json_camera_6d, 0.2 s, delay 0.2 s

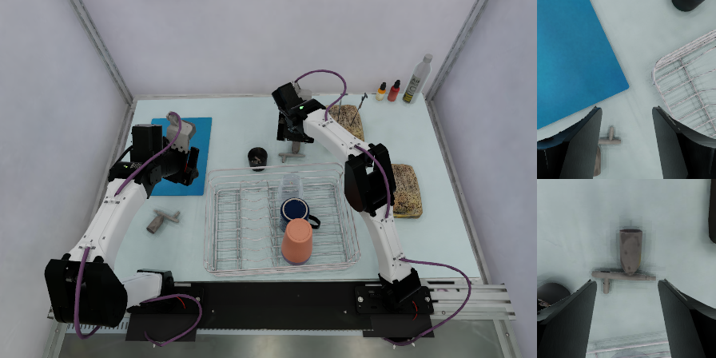R 87 -134 1084, 8 -7 99, 99 11 -7, 61. L -226 -28 926, 30 -21 93, 91 35 -22, 51. Camera 952, -3 -51 -86
{"right": {"position": [0.087, -0.134, 1.084], "rotation": [0.100, -0.992, -0.079, 0.992, 0.106, -0.070], "gripper": 0.061}, "left": {"position": [-0.226, -0.028, 0.926], "rotation": [0.278, -0.912, -0.302, 0.911, 0.350, -0.219], "gripper": 0.051}}

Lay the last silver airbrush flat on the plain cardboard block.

{"right": {"position": [0.097, -0.129, 1.096], "rotation": [0.115, -0.990, -0.082, 0.985, 0.124, -0.123], "gripper": 0.062}, "left": {"position": [-0.313, 0.068, 0.931], "rotation": [0.295, -0.917, -0.268, 0.899, 0.361, -0.247], "gripper": 0.060}}
